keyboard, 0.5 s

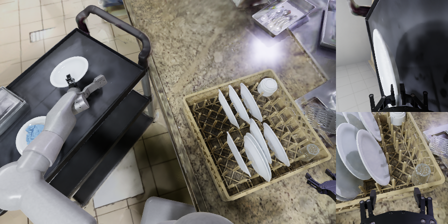R 544 810 121, -16 58 80, 98 1 19, 71. L -452 891 568, -37 52 77, 32 85 -42, 9. Camera 1026, 0 91 42, 100 0 0

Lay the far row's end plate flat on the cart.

L> a81 f17 s39 i1 q13 j9 x9
